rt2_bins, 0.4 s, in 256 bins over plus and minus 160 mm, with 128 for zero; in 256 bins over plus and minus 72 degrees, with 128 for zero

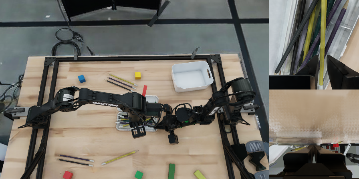R -35 -107 21, -8 87 -49, -100 -9 0, 0. L -11 -1 50, 1 0 -100, -97 -23 -1, 11. Camera -302 -3 1035, 42 0 -91, -2 -100 -1

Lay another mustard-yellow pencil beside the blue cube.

0 128 129 128 128 128 128 255 128 128 128 128 128 128 220
